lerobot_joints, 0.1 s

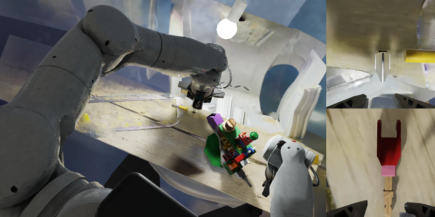R joints -78 -72 60 -80 101 -30 -88, 346 -214 49, -2 -26 -97, -100 7 0, 31. L joints 22 -68 26 -60 21 -20 -48, 435 134 63, 0 0 -100, -34 94 0, 19. Camera 78 26 972, 27 19 -94, 59 -81 0
{"right_j1.pos": -78.3, "right_j2.pos": -72.3, "right_j3.pos": 59.6, "right_j4.pos": -79.6, "right_j5.pos": 100.8, "right_j6.pos": -30.3, "right_j7.pos": -88.1, "right_grip.pos": 39, "left_j1.pos": 21.6, "left_j2.pos": -67.6, "left_j3.pos": 25.6, "left_j4.pos": -60.4, "left_j5.pos": 21.3, "left_j6.pos": -19.7, "left_j7.pos": -48.2, "left_grip.pos": 24}

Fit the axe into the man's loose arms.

{"right_j1.pos": -79.1, "right_j2.pos": -71.5, "right_j3.pos": 60.3, "right_j4.pos": -77.9, "right_j5.pos": 101.6, "right_j6.pos": -29.5, "right_j7.pos": -85.6, "right_grip.pos": 39, "left_j1.pos": 23.5, "left_j2.pos": -68.2, "left_j3.pos": 26.2, "left_j4.pos": -60.4, "left_j5.pos": 22.0, "left_j6.pos": -18.1, "left_j7.pos": -47.2, "left_grip.pos": 26}
